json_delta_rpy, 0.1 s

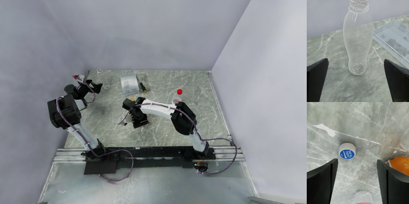R 225 52 46, 4 8 -100, 93 37 7, 60. L 483 407 143, 93 -38 -1, -38 -93 2, 88. Camera -124 8 855, 52 -3 -85, -2 -100 2

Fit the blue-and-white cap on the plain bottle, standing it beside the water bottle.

{"right": {"position": {"x": 0.4, "y": 0.8, "z": -0.1}, "rotation": {"roll": 0.2, "pitch": -0.2, "yaw": 0.0}, "grip": 0.67}, "left": {"grip": 1.00}}
